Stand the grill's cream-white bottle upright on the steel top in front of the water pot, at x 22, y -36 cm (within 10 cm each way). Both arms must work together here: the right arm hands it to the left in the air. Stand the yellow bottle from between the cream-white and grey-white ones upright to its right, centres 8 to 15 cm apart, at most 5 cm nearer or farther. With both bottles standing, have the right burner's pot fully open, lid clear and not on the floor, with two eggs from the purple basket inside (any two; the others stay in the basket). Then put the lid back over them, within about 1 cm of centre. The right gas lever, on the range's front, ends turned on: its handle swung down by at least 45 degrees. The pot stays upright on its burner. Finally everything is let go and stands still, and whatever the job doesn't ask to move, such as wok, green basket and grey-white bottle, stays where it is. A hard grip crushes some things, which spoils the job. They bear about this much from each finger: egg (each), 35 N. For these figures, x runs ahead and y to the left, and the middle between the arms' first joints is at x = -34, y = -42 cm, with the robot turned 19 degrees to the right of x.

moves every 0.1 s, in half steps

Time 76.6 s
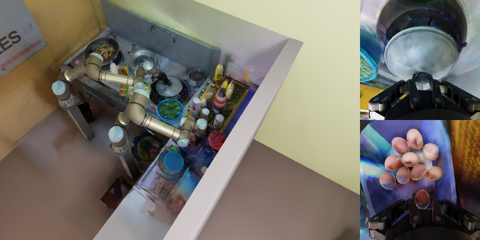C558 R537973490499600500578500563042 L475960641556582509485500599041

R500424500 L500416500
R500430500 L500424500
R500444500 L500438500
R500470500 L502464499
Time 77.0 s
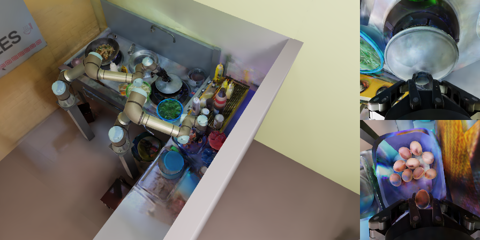C558 R537962490499600500578500563042 L475949641556582509485500599041

R500486500 L500480500
L500492500
L500492500
L500492500
L500492500
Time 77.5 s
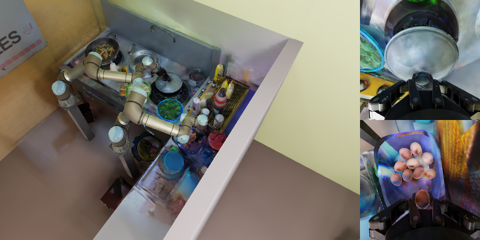C558 R537961490500600500578500563042 L475947641556582509485500599041

L500494500
hold
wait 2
R489472509 L482480509
R479446520 L464462518
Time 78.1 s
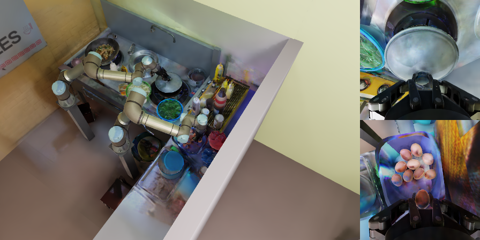C558 R535959491499600500578500563042 L474945642556582509485500599041

R448428549499486498500 L436436533
R427434571499472498500 L422424541
R401456594500456500500 L408420550
R397476599500450500500 L403424553500498500490
